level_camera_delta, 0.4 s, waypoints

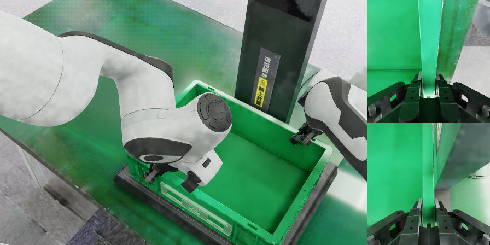R 277 807 631, -34 91 24, 59 0 81, 17. L -65 809 535, -35 90 26, -58 0 -81, 17. Camera 949, 0 77 64, 100 0 0

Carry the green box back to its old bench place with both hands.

R461447462500522499483 L450446529500523500484
